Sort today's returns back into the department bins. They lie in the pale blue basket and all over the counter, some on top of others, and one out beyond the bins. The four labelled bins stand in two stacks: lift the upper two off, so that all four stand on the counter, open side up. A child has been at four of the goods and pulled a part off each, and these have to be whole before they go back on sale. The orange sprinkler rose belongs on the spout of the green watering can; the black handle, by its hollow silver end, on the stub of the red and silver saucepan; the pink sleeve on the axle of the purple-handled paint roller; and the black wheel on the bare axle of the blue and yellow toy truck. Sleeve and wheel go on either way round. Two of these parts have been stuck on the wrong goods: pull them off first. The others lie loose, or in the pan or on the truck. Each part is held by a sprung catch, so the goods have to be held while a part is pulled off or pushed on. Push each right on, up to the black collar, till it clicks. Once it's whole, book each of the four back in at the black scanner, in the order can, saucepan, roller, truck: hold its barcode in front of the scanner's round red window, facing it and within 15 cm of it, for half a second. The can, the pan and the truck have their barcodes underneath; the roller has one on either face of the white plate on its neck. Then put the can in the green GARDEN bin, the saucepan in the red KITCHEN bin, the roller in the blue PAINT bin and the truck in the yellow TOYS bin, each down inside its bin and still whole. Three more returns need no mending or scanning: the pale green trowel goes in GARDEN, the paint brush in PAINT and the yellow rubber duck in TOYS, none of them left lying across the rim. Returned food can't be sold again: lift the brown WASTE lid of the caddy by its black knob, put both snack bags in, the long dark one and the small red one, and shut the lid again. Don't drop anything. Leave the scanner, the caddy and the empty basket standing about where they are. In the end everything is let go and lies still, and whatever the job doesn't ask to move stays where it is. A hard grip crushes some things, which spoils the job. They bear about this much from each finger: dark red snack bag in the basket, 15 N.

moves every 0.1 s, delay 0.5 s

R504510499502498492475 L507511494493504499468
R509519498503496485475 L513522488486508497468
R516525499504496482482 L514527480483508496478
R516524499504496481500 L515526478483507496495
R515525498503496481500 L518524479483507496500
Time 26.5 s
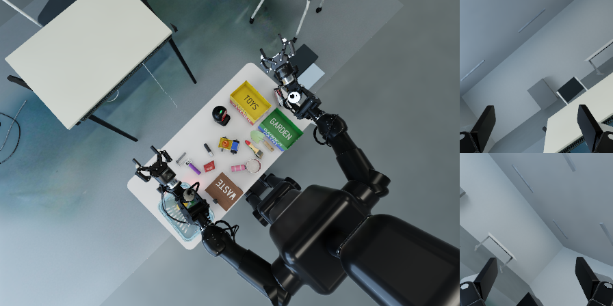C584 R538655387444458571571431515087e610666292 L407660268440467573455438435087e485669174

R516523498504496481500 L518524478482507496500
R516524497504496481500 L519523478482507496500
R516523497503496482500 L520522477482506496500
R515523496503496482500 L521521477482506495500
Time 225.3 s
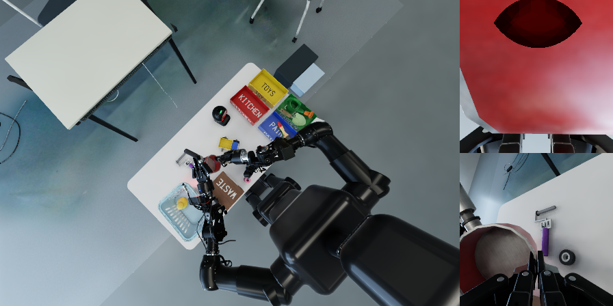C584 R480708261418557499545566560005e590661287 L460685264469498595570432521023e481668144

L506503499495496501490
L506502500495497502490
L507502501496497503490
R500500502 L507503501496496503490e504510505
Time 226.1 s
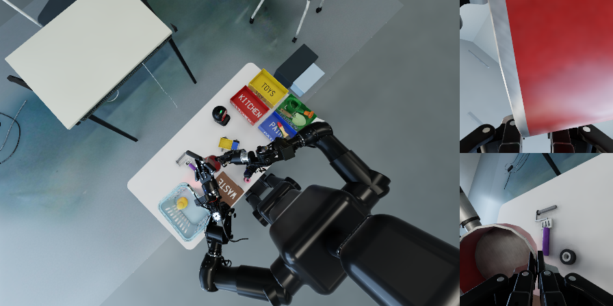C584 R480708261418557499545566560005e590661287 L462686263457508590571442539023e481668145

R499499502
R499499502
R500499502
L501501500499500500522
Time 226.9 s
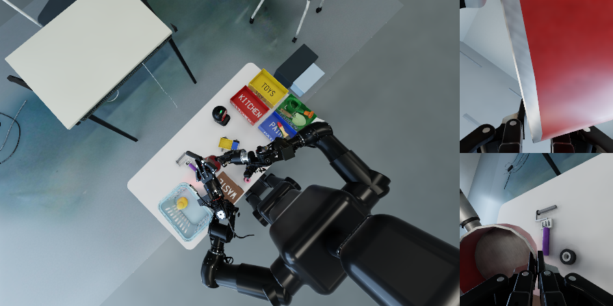C584 R480708261418557499545566560005e590661287 L462686263452509587571445544023e482670147

hold
hold
hold
hold
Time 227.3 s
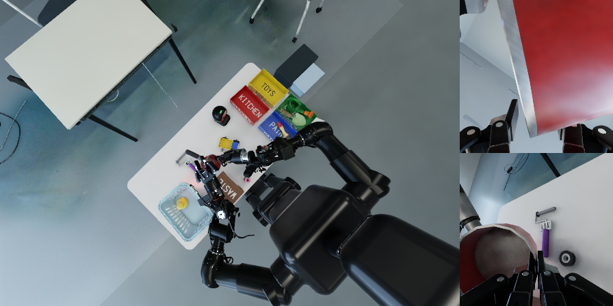C584 R479708262418557499545566560005e590661287 L463687262452510587571445545043e482670146

L507499486
L515497473
L518497467
L516500467498500500500e509502469
L515503467496500499500e511503467
R506507512499505503496 L506517477492500497500
R512515524498510506496 L498525489488502498500
R515520524497510504496 L495519495489502499500
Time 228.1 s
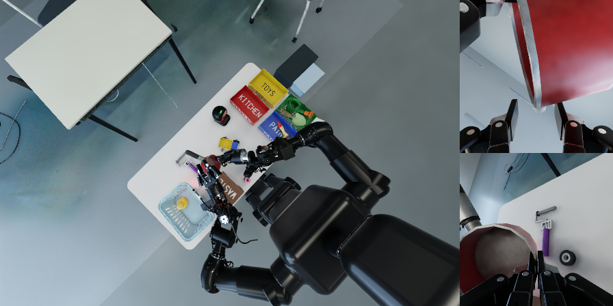C584 R480708262418557499545566560005e590661287 L467686256452509587571445544043e482669141

R515520524497511504496 L492518500489501499500
R515517527497512506496 L489523504487501498500
R515518523497510504496 L490519505489502499500
R516517523498510504496 L490518507490502499500
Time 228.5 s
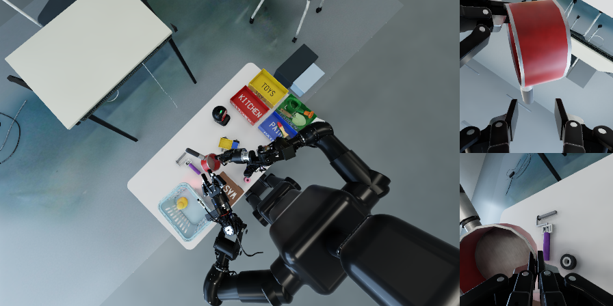C584 R480708265415553503545568558005e592663287 L471690246453517587570447548043e485669132

R516516526498512506496 L489523508487502498500
R515517522498510505496 L491518507489501499500
R516517522498510505496 L490516508490501499500
R517516527498513506496 L490523509487501498500
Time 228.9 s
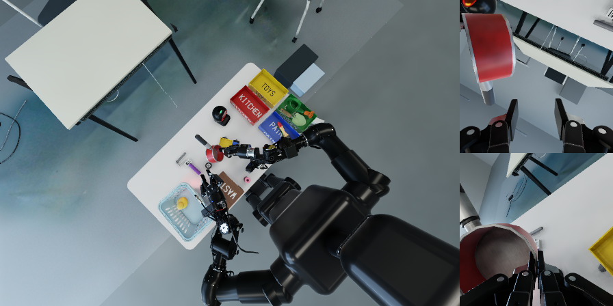C584 R485714275413547514548574548005e599669287 L468699246456534583570455555043e483666133

R516516523498511504496 L490517508490501499500
R515515520497510505496 L491516509490501499500
R516515524498512507496 L489522508487500498500
R516516520498511504496 L492516509490500499500e494490526
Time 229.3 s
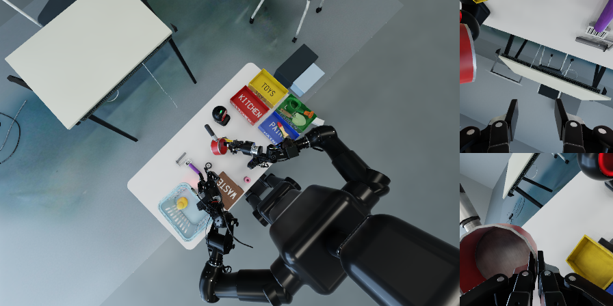C584 R491719285412540526547579539005e605675286 L464709248459549577570463561043e481665138

R516517518497510504496 L492516510489501499500e494488528
R517515522498512506496e508520481 L488519510487501499500
R516517520498511504496e507518482 L490514509490500499500
R517519516497511504496 L492518508489500499500
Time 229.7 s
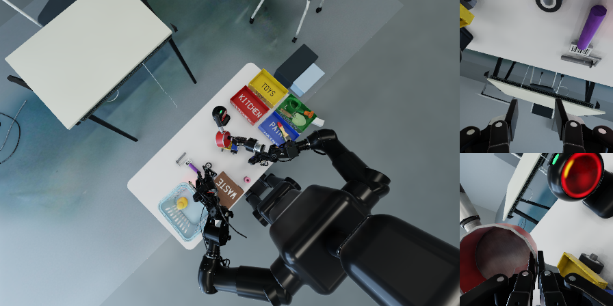C584 R497723296414533539546584530005e609681283 L460719250461563567569472567043e479665146

R518516521498513506496 L488523507487500499500
R517516517498511504496 L490517508490500500500
R515515513498509503496 L492517507492500500500e505493528
R514512514499509504496 L492521504492501499500e506493528
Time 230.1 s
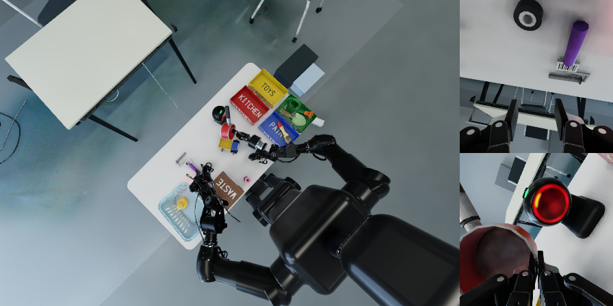C584 R503728306419527552544587522005e612687277 L456728252463575555569483570043e478663157

R514513514499509503496 L488516504493501501500
R511511510499507503496 L491513504495500500500
R505506504499504502496 L495512503
R502504499 L495509502
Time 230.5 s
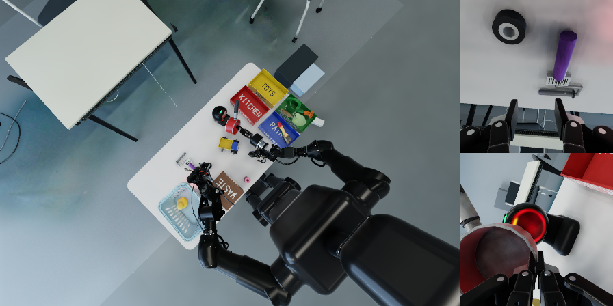C584 R509733314426523564540591513005e613692271 L452737253464584541568494573043e480662168

R500502498 L496508500
R500502499 L497508498
R500502499 L497507499e501497505
R500501498 L497507499e501497505
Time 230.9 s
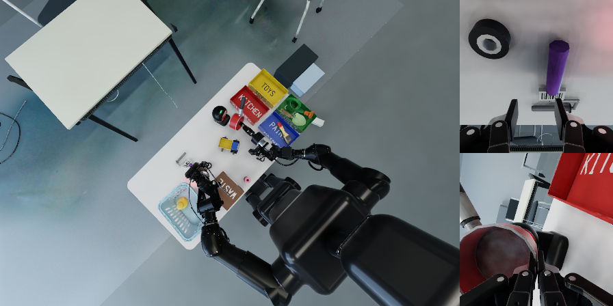C584 R514737319433520571537592509005e612695267 L448745254464587534568500573043e483662177

L495503501
L497502502
hold
hold
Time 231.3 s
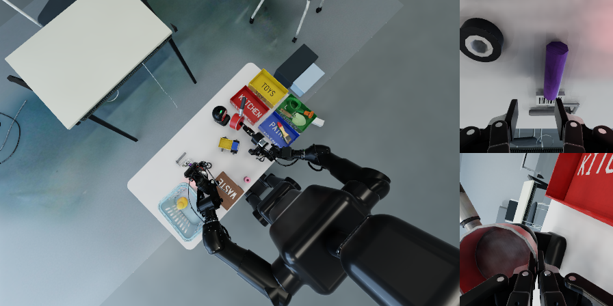C584 R514737319433520571537592508005e611695266 L446748254464587533568500573043e484663179

hold
hold
hold
hold
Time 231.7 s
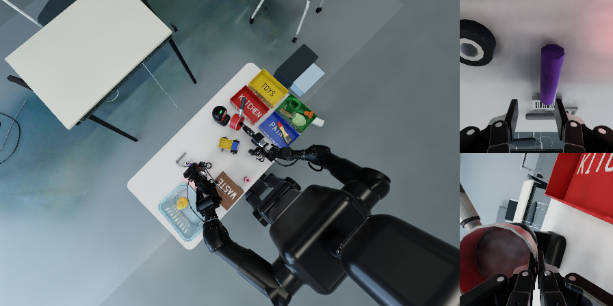C584 R514737319433521571537593508005e612695267 L445750253464587533568500573043e485663180

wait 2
R506493505498496493496 L496507499
R511486510495492487496 L492513498
R515479521497490485496 L491517496
R516480525498491485496 L492517497
R517485526498491484496 L494513498
R516487527498491484496 L496510499
R518489529499492484496e512474518 L498505500500499500460
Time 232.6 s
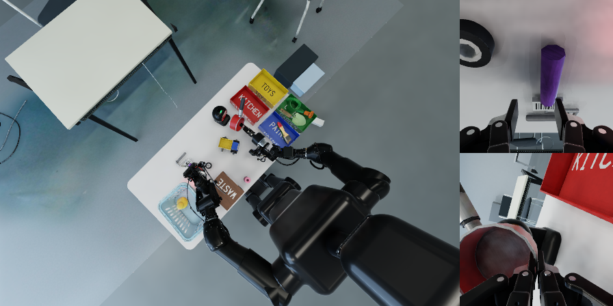C584 R515738318432529568543590505005e614692270 L444751254464587534569500573043e486664181

R518490529499492484496e509478514 L500502500500499500460
R520493528498493484496 L501500500500500500469
R520493529498493484496 L500500500500500500479
R520492530498493484496 L500500500500500500479
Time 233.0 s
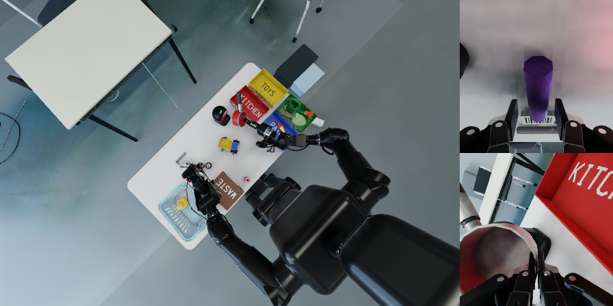C584 R521734325432548555561579507005e623679285 L440757252464587534569500573043e490668185

R520493529498493483496 L500500500500500500479
R520495527498494483496
R520496525498494484496
R519501521498495483496 L500485505
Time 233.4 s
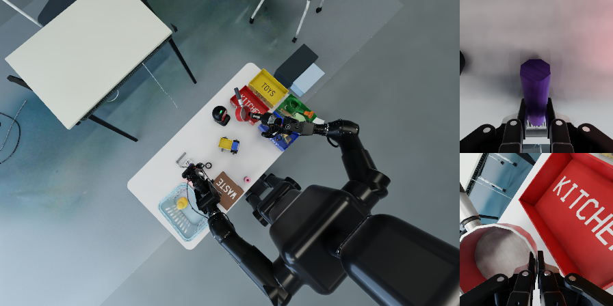C584 R528733333439566544577563513005e625670291 L440758252464587533568500573022e491669186

R519504518498495483496 L499471509
R508501510499497490496 L496474509
R508505507500498490496 L495474508
R512513504499497485496 L498469509
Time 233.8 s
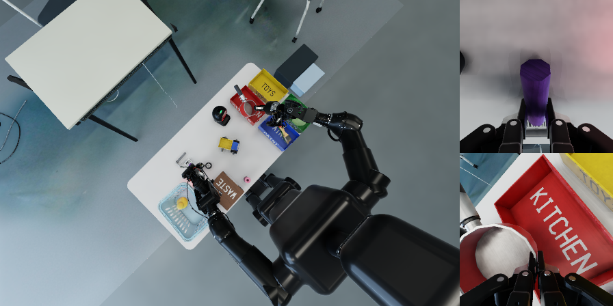C584 R537733343453582534588543519005e621662295 L440758252464587533568500573022e491668186

R512517499498499483496 L496474509
R505517491497500485496 L496488504
R501522488498500491496 L498498500
R500523490500500496496 L499498501
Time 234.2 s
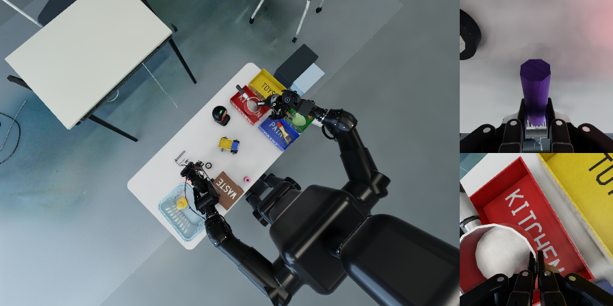C584 R543735348469590529594525524005e612658295 L441751254465588533568500573022e488664184

R502517494 L498498501
R504512497 L498498500
R503509498
R503506499500500499516
